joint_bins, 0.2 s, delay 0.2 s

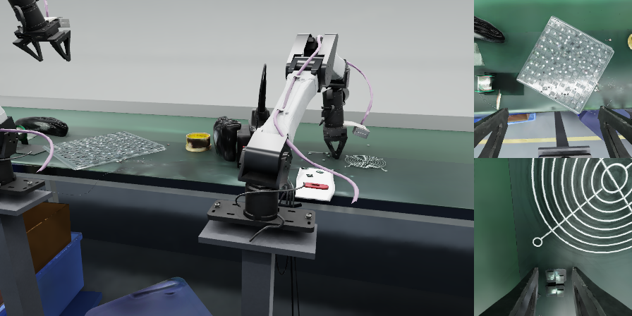R joints -14 147 128 -69 8 73, 481 -457 14, 0 -15 -99, -100 -4 0, 32. L joints 12 75 91 -80 7 11, 275 349 300, 46 -2 -89, -1 -100 2, 90. Camera -577 -409 337, 92 23 -32, 25 -97 0

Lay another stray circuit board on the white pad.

128 129 130 126 128 128 45 128 128 128 128 128 128 255
